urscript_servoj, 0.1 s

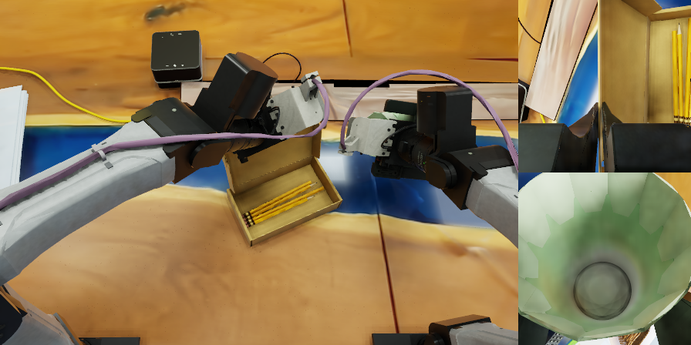R joints 10 77 49 -18 5 -76, 371 -296 144, 70 3 -72, 71 -13 69, 82. L joints -45 100 85 -28 -3 31, 351 -9 194, 55 -48 -68, -83 -37 -41, 2. Camera -7 1 729, 46 -1 -89, -1 -100 1
servoj([0.1757, 1.3519, 0.8620, -0.3125, 0.0911, -1.3189]) # right
rq_move(16) # right
servoj([-0.7918, 1.7406, 1.4798, -0.4916, -0.0568, 0.5448]) # left
rq_move(248) # left

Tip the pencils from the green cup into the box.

servoj([0.1236, 1.3534, 0.8187, -0.2049, -0.0123, -1.1126]) # right
rq_move(28) # right
servoj([-0.9183, 1.6877, 1.3785, -0.4320, -0.2252, 0.5270]) # left
rq_move(255) # left
